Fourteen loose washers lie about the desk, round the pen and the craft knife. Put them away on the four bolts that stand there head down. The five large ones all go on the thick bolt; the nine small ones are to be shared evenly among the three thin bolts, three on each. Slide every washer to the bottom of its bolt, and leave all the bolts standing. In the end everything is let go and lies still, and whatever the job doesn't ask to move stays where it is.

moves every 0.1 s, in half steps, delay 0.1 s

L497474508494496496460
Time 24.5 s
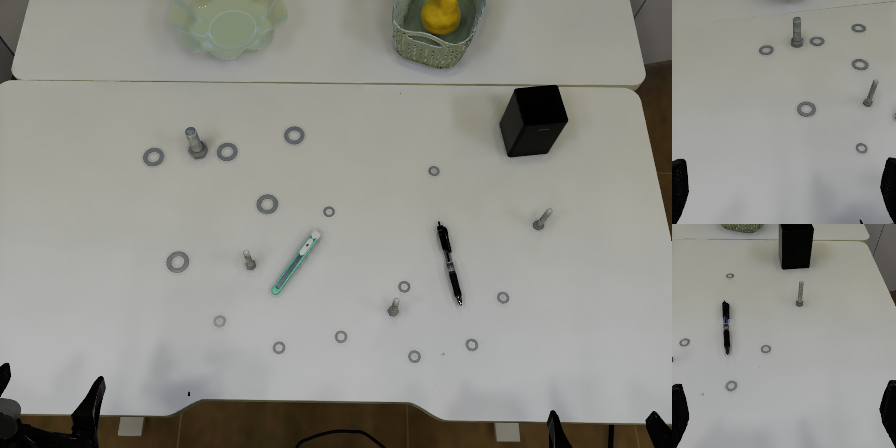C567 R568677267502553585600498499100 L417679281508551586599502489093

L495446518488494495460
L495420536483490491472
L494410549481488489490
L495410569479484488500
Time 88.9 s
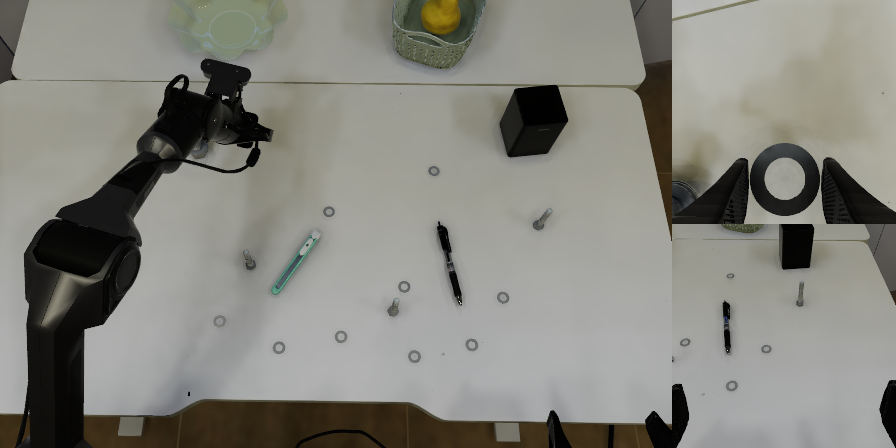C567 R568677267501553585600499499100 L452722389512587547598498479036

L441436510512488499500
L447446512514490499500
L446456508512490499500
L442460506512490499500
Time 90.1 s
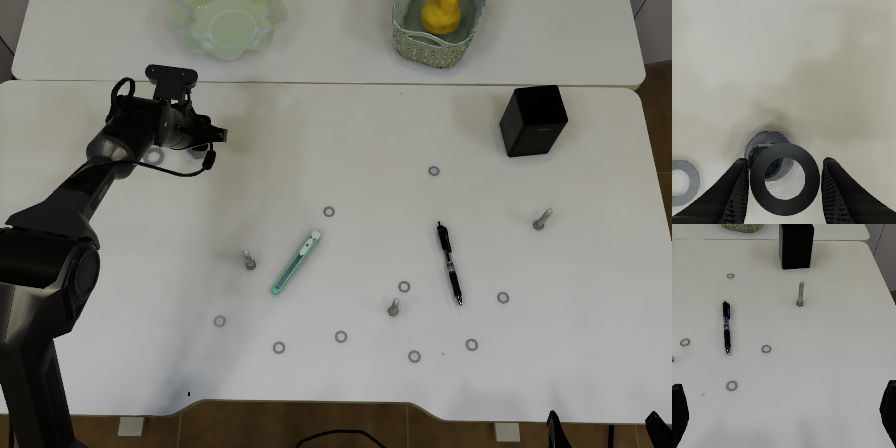C567 R568677267501553585600499499100 L439722386508587549599497489036

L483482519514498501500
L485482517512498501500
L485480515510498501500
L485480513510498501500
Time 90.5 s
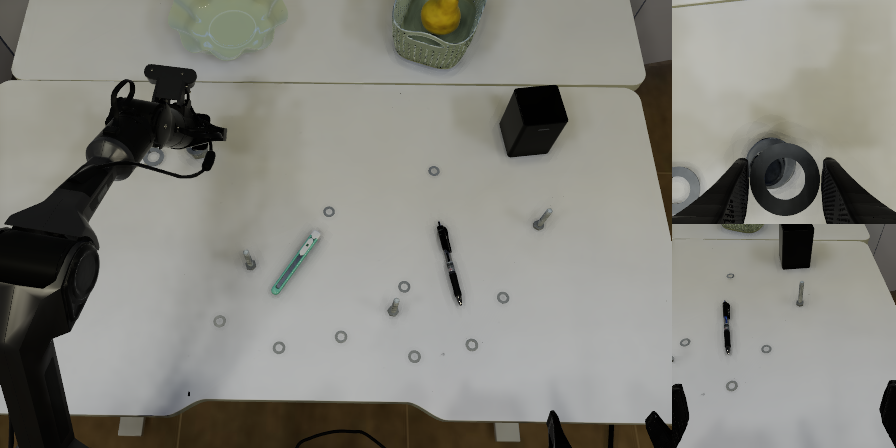C567 R568677267501553585600499499100 L439722387508586550599497489036

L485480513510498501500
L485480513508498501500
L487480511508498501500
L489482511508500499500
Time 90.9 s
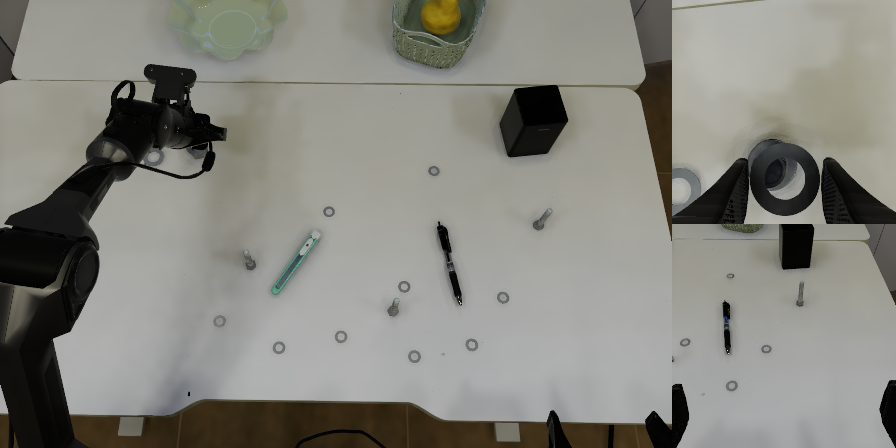C567 R568677267501553585600499499100 L438722387508586551599497489036

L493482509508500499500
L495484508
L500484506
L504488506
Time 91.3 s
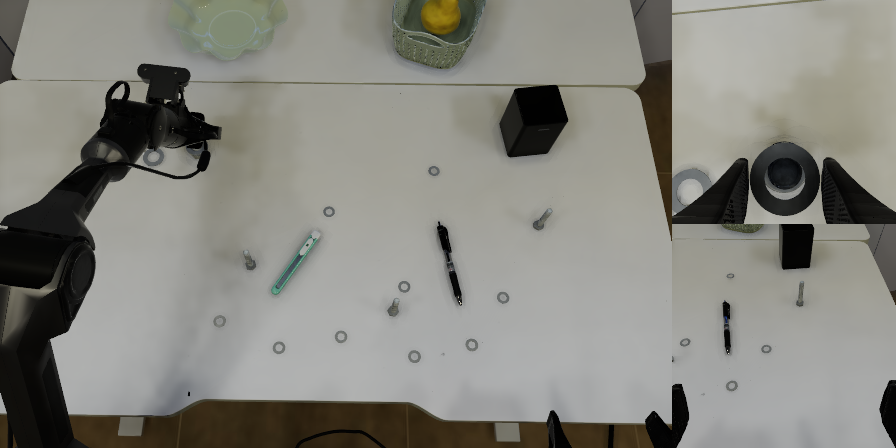C567 R568677267501553585600499499100 L436721388507585553600497490036

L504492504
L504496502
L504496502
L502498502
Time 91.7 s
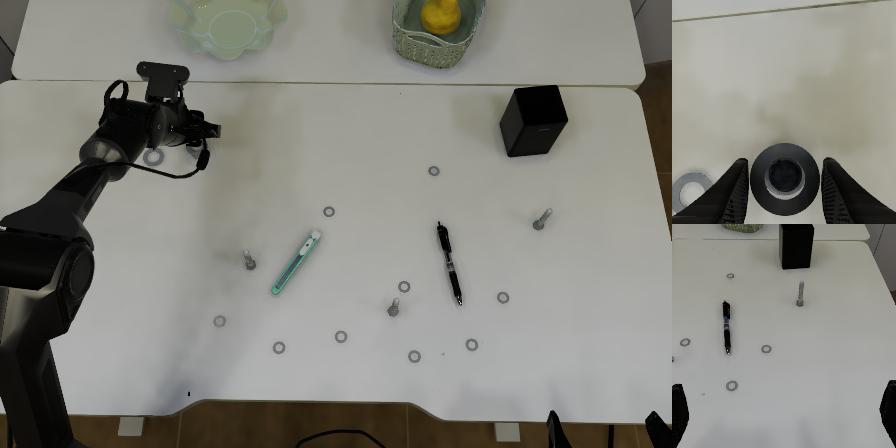C567 R568677267501553585600499499100 L436720389508584554599498490036

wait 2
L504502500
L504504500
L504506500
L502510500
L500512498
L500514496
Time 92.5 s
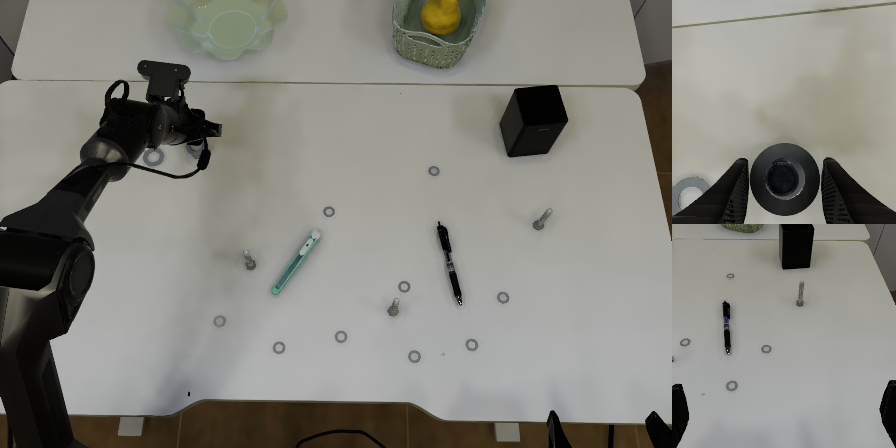C567 R568677267501553585600499499100 L437720389508583555599498489036

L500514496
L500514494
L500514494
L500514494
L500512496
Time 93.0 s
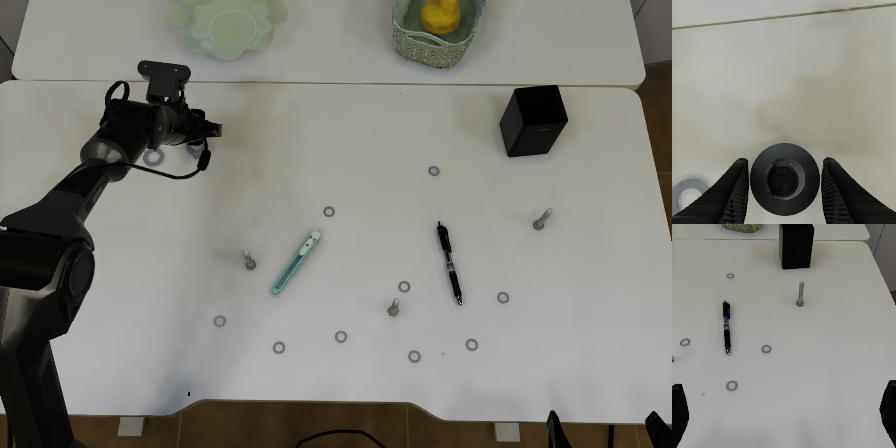C567 R568677267501553585600499499100 L437720389508583555599498489036

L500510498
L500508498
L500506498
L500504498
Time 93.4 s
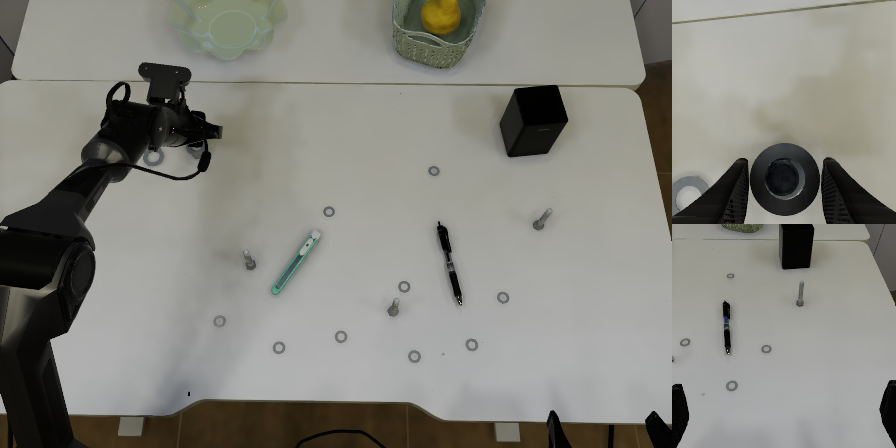C567 R568677267501553585600499499100 L437721389508584554599498489036

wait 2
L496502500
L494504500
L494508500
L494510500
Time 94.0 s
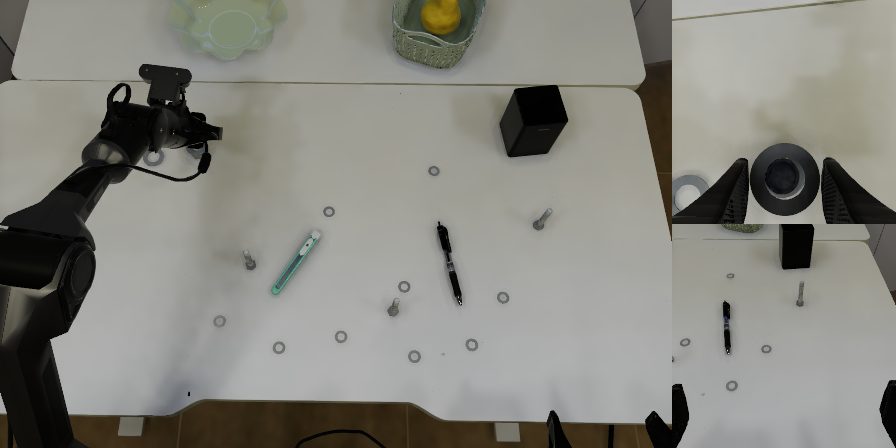C567 R568677267501553585600499499100 L437722388508584554599498489036

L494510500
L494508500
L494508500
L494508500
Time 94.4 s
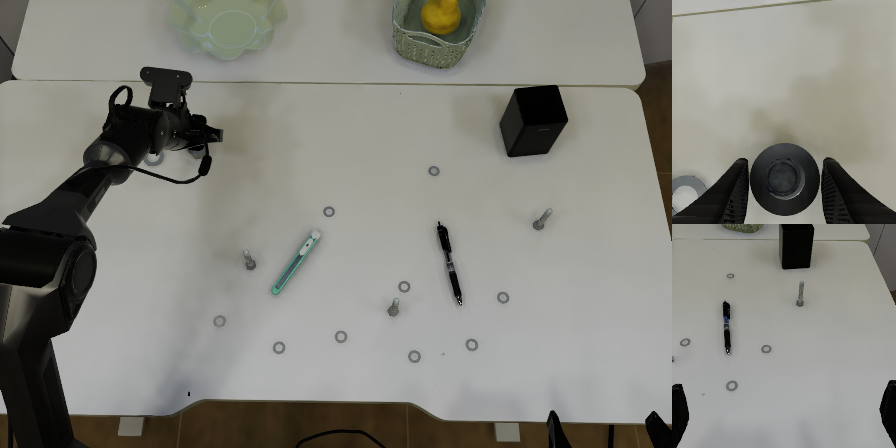C567 R568677267501553585600499499100 L437723388508584554599498489036

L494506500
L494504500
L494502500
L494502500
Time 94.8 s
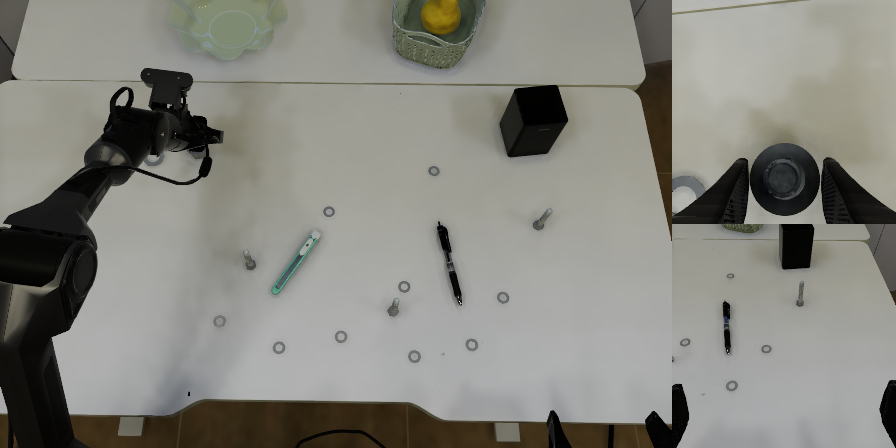C567 R568677267501553585600499499100 L436724388508584554599498489036

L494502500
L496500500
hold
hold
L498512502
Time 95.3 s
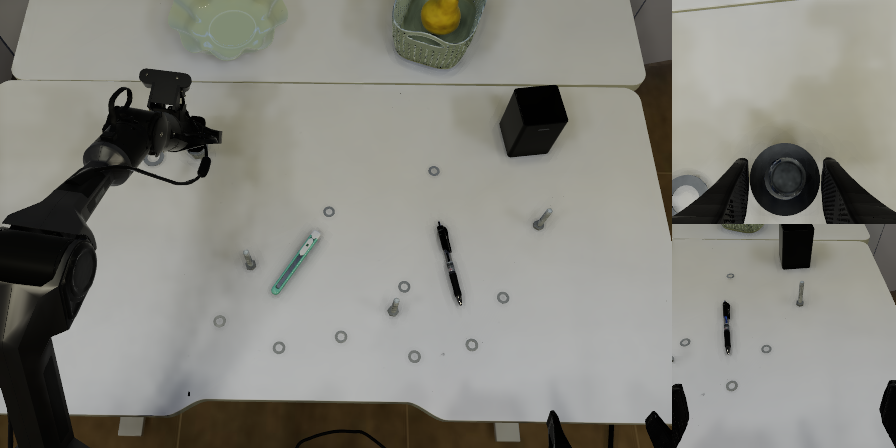C567 R568677267501553585600499499100 L436724388508584554599498489036

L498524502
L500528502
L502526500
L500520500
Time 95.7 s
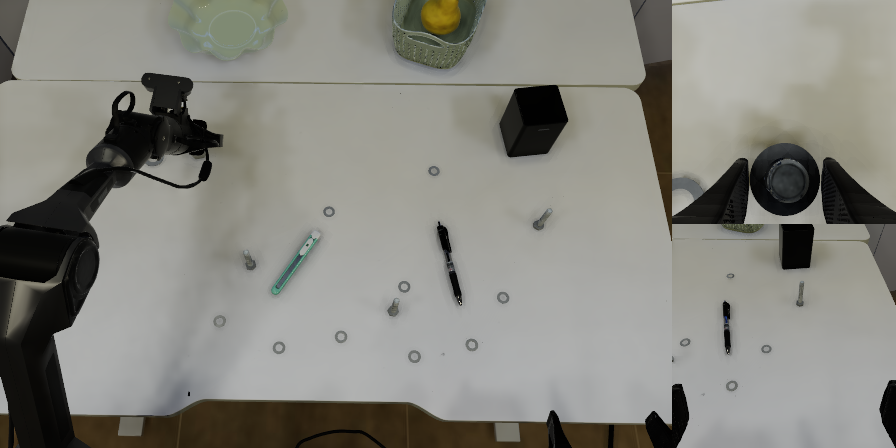C567 R568677267501553585600499499100 L436728389508584554599498489036

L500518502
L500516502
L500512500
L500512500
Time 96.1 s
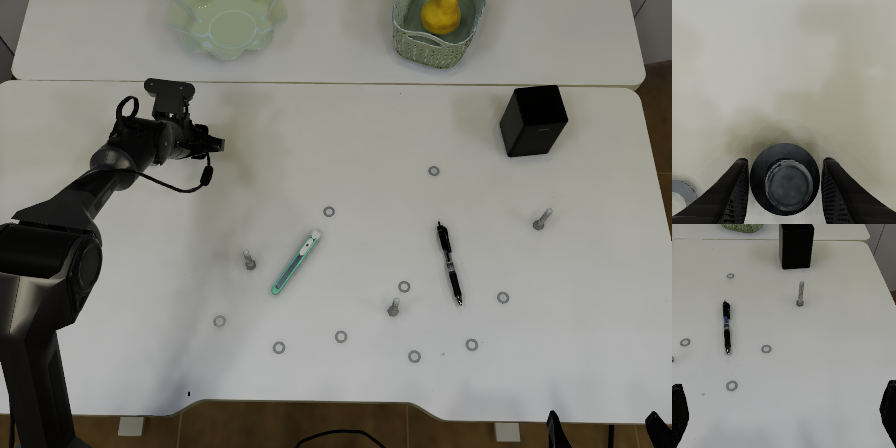C567 R568677267501553585600499499100 L436731389508584554599498489036

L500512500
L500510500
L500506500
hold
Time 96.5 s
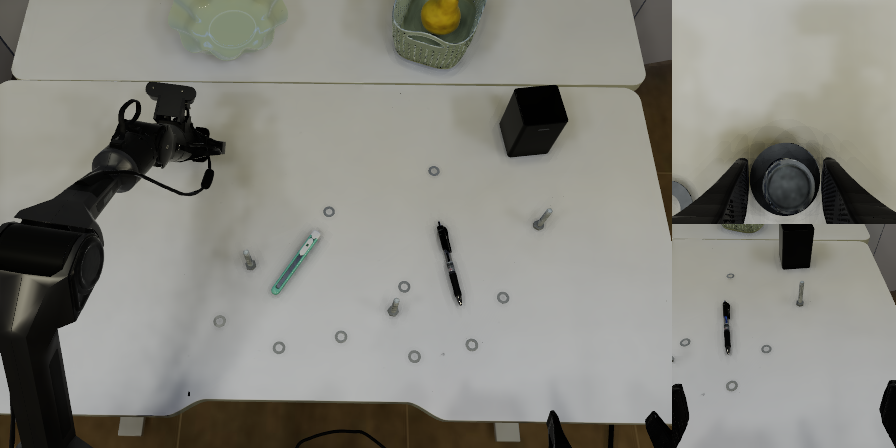C567 R568677267501553585600499499100 L436733388508584554599498489036

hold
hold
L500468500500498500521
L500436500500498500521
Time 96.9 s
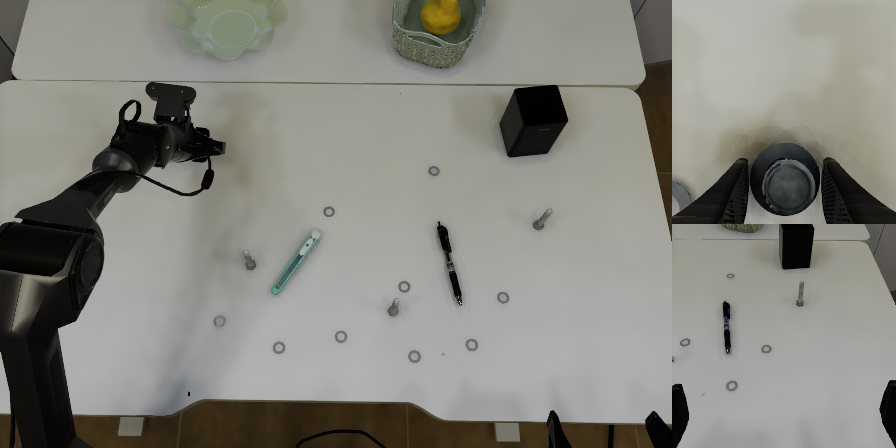C567 R568677267501553585600499499100 L436732388508584554599497490044

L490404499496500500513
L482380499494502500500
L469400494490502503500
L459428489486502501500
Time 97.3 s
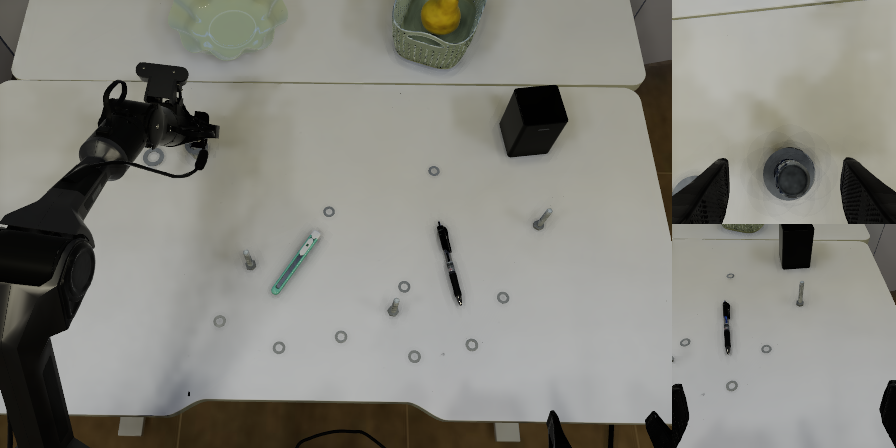C567 R568677267501553585600499499100 L434717389507585552599498490056

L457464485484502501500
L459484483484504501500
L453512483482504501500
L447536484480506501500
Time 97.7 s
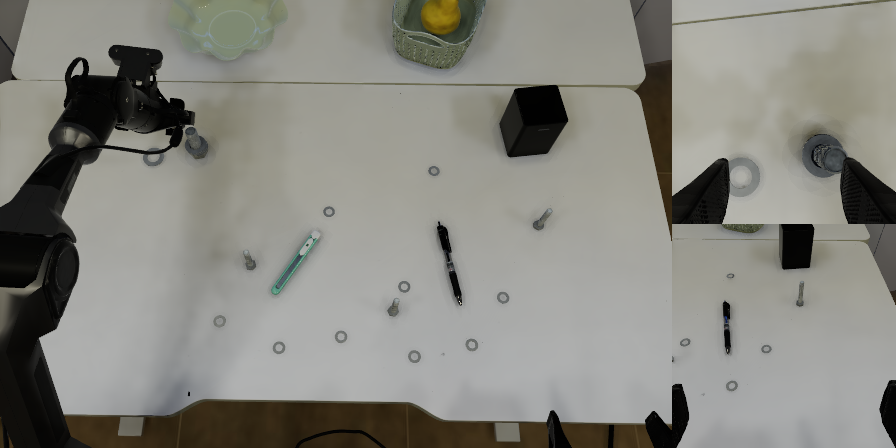C567 R568677267501553585600499499100 L424715388506589545599498489056

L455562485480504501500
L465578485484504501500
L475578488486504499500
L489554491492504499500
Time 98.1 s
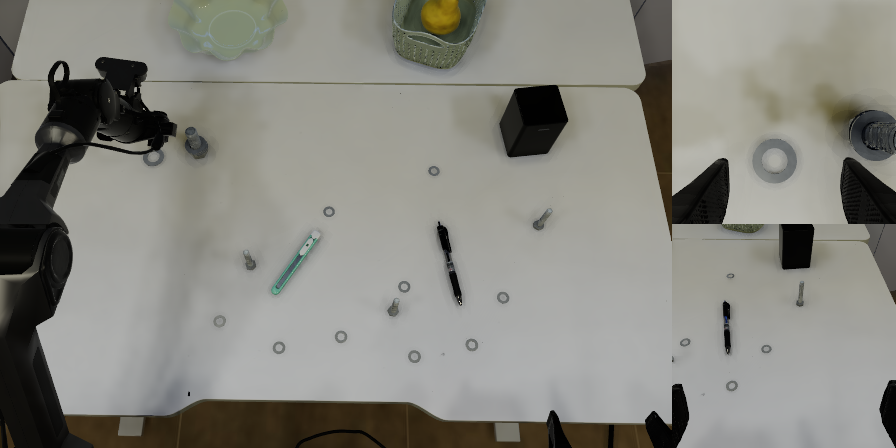C567 R568677267501553585600499499100 L418727385506593537599498488056

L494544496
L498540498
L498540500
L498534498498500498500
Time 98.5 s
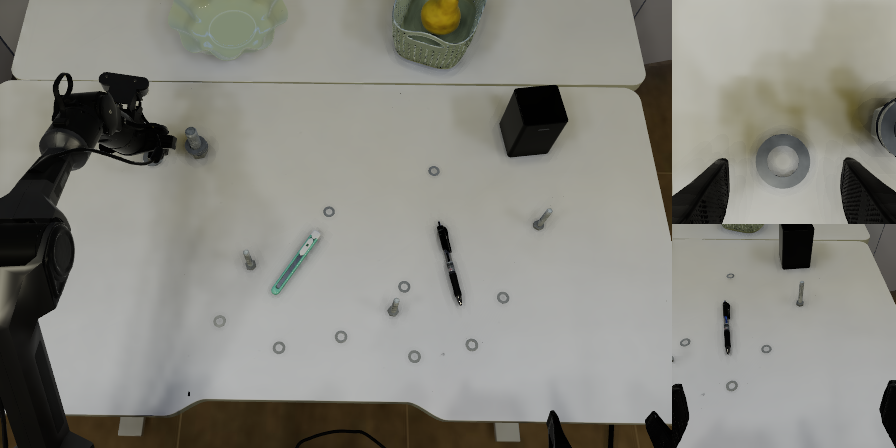C567 R568677267501553585600499499100 L417733385506593536599498487056

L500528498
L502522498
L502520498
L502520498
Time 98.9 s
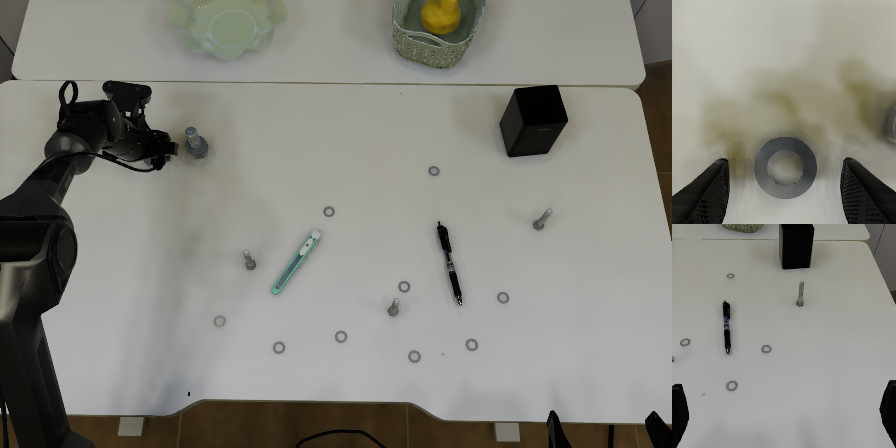C567 R568677267501553585600499499100 L416737385506593536599498488056

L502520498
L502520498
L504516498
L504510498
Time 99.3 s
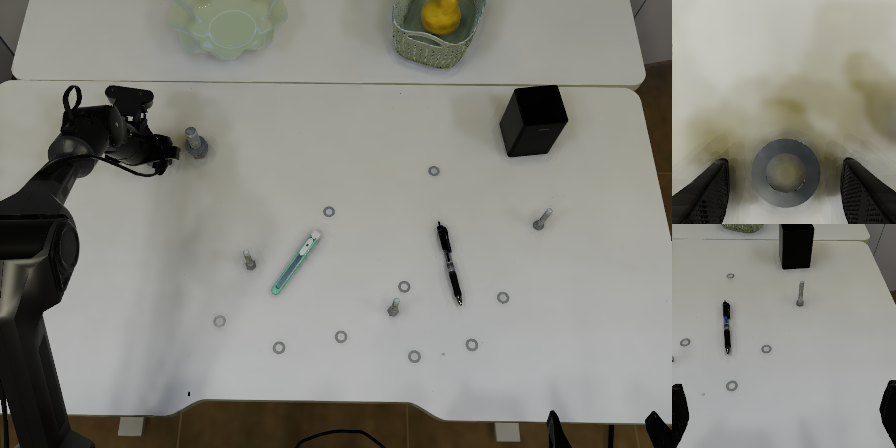C567 R568677267501553585600499499100 L416739385506593536599498488056

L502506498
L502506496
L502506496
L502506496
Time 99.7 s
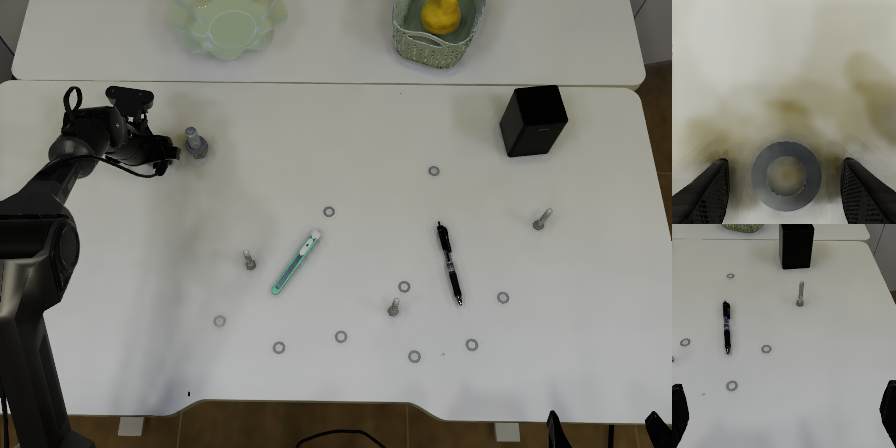C567 R568677267501553585600499499100 L416739385506593536599498488056

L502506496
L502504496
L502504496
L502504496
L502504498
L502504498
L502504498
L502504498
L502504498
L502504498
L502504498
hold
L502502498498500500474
